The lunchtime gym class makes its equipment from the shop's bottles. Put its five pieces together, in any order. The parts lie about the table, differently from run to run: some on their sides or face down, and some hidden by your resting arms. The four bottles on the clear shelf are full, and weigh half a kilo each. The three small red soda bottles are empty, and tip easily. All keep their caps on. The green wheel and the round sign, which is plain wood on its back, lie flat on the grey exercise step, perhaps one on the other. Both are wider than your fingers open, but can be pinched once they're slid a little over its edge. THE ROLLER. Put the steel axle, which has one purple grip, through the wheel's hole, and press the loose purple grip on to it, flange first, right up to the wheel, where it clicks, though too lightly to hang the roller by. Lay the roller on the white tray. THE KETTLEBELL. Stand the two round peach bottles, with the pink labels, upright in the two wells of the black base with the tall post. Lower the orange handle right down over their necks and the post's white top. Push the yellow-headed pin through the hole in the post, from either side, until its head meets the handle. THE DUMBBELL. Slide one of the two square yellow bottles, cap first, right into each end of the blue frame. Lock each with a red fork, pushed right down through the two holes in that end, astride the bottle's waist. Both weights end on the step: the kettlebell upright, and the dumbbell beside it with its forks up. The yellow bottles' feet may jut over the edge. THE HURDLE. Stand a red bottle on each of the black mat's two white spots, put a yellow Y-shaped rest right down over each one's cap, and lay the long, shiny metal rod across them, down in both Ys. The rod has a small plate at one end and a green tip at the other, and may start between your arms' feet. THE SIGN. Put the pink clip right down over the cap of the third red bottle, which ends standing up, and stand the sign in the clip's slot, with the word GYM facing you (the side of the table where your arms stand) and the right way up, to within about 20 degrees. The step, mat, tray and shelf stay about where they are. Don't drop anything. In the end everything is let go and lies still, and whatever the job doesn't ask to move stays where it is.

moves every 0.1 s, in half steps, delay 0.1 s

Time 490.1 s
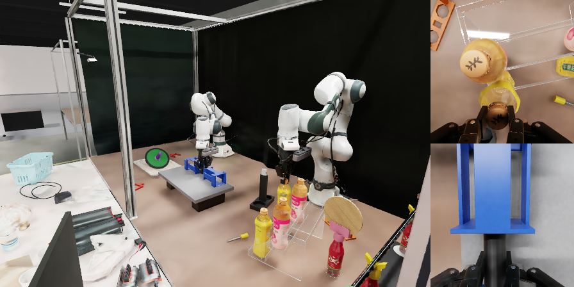C516 R487656616500600498419499441027e481556734 L587623511502600500425502434030e677521581

L507462516
L507464516
L505464516
L505464514
L505464514
L505464514
L505464514
L505464514
L505466514
L503472512
L502482508
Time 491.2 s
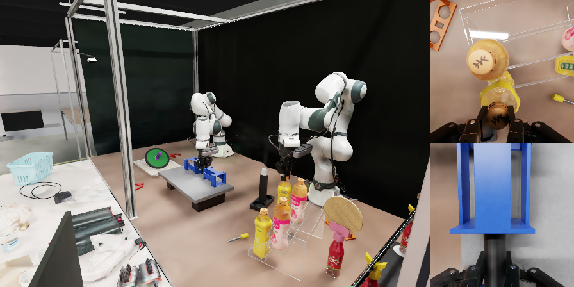C516 R487656616500600498419499441027e481556734 L588619512501600500425500434030e679521583

L500494506
L500500504
L500502504
L500502504
L498502504
L498502504
L498502504
L498502504
L498502504
L498502504
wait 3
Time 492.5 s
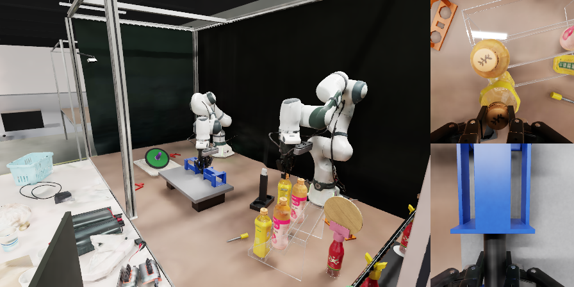C516 R487656616500600498419499441027e481556734 L588618512500600499424500434030e681522584

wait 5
R504500498 L481478509502502502490
R504500496 L463456520502506502490
R504500496 L446436529502508500490
R504500496 L452444527502506500490
R504500496500500500522 L456432527504510500490
R504500496500500500522 L461426524506514500490
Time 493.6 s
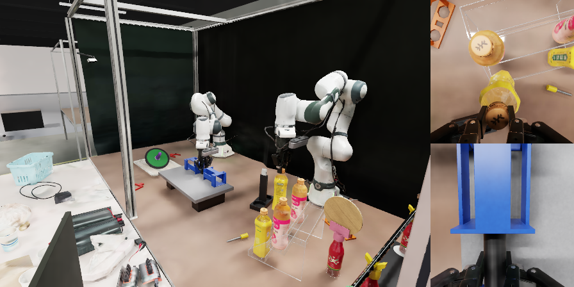C516 R487656616500600498419499441027e481556733 L583611516500600497422498437030e681522585

R504500496500500500522 L466414526506518500490
R503496488498500498513 L471430520506516500490
R505482480 L473426522506522500490
R503472478 L477422523508526500490
R503468478 L476412526508530500490
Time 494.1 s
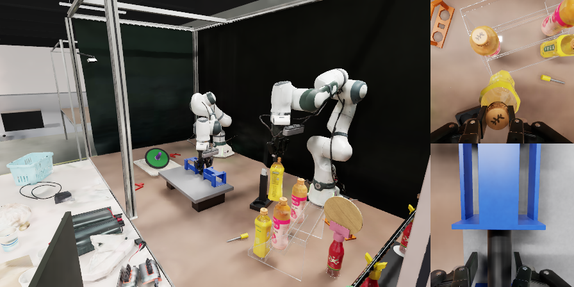C516 R487658618501600501420501441049e481556733 L579598520500600496418498443030e681522585

R501466478 L477430519508526500490
R501456478494500500500 L472432530506530500490
R501446478 L466436540508534500490
R501438480 L461436550508538500490
R501418480 L454438561508544500490
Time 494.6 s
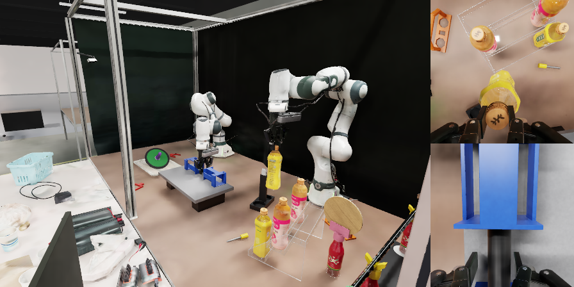C516 R487657618501600501420501440049e481555734 L577585525500600497410498455030e682522585

R501402482 L448444569506546498490
R501406482 L453458559506542498490
R501396484494502500504 L453472555508540498490
R501390484 L453482549508538498490
R501382486 L451486549508540498490
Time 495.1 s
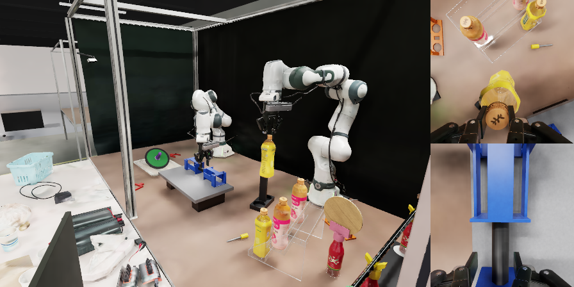C516 R488645618500600501420501440051e483552736 L571576537499600496403498477030e682522584

R499402484 L456492535508532496490
R501400486 L454494537508532496490
R503398486 L450496539508534496490
R505388486 L445496545510538495490
R503406484494500498500 L450498535510532495490
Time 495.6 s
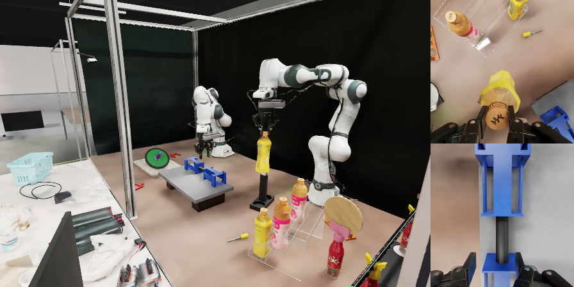C516 R488630618500600501420500441053e486548738 L567574546497600496400497494030e682522584

R505402484492500494509 L446500539508534494490
R507398486492498493509 L443502544508538494490
R507398486491498491508 L443502546508540494490
R507400488485494481500 L436502560508546494490
R507408488480490469500 L430502568508550494490
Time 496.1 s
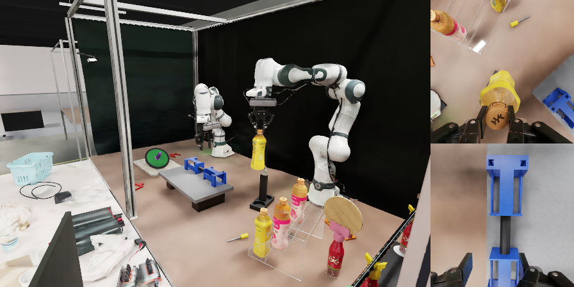C516 R490615618504600499421503439062e487546739 L563573555497600497401498514030e680521583

R499430490482492473500 L439504552508540494490
R493440488478494471508 L435504558510542493490
R499448486476492469508 L432506562510546493490
R505456488478494475508 L437504552510540493490
R506460492478494475505 L434504560508540494490
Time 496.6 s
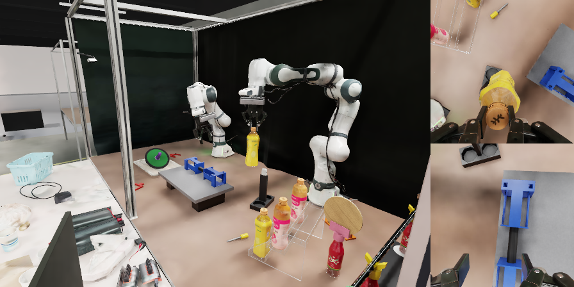C516 R492605618524597492427512433070e483544744 L556573567497600497407499537030e676521582

R507460492476492473505 L430506568508542494490
R507462492476494475505 L432506564508540496490
R504464492476494475500e480486535 L428506572508540496490
R506466492476494475500e480488535 L425506577508538496490
R506466492474494476500 L419506581508540496490
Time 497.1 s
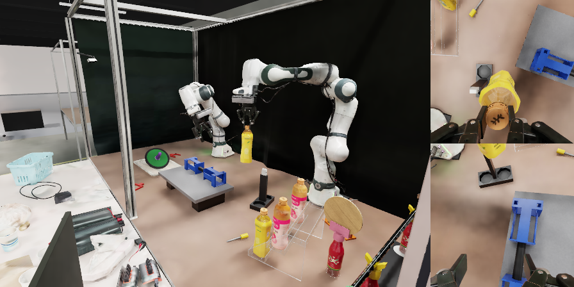C516 R494602618542589484434518427075e477543749 L550573579497600497417499556030e670520581

R502468492481498485500 L429508558508530494490
R504468494481498485508 L428510561508528494490
R507468492479498481508 L426510563508528494490
R511468491475498478508 L422510573508530494490
R504472492479500481500 L433508558508526494490
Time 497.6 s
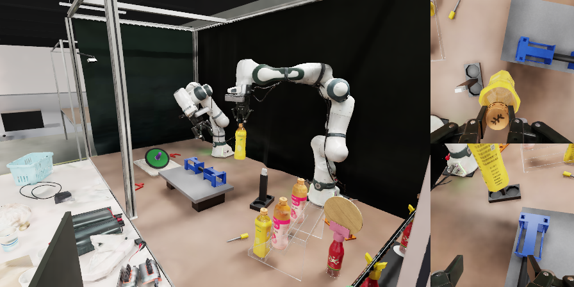C516 R496599619555581479440520422082e474543753 L543573593497600498427499568030e663520581

R504476492477498477500 L432510560506524494490
R509476489474496474500 L430510564506524494490
R509476487474498474500 L433510556504522494490
R511480487470496470500 L435512554504522492490
R513480487466496464500 L435514548502520492490
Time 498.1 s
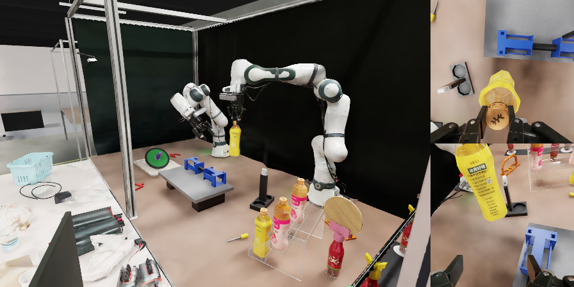C516 R499599620566570473446519418083e469544758 L536572606496600501435497576030e655521581

R515482489462496460500 L444514527500516492490
R513484489461496456500 L450514509500512494490
R511488489459498454500 L460514494498508494490
R507488488459498454500 L465514486498508494490
R505490486457500455500 L469514486498508494490
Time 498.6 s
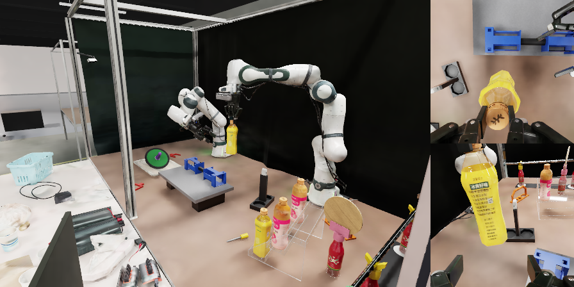C516 R504603621582547467456515412083e458552762 L532572612498600502438497579030e648522582

R501492484457502453500 L469514486498508496490
R503492482457504455500 L469516486498508496490
R503490480461504458500 L469516486498508496490
R501484480468506464500 L469516486498508496490
R501476476474508472500 L469516486498508496490
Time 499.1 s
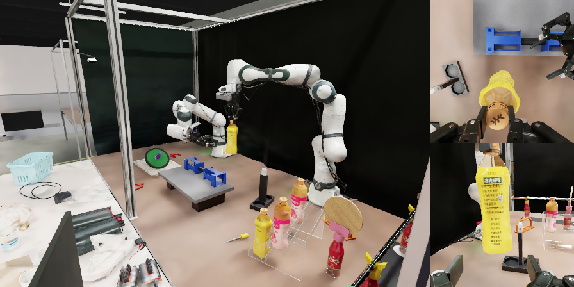C516 R508610621591517464462506408083e446570763 L532572612498600502438497579030e648522582

R498468474481510481500 L469516486498508496490
R498466474485510487500 L471516490500506496490
R498466474490508493500 L475514491
R498470474490508495500 L484510495
R500472472492508494500 L492506496
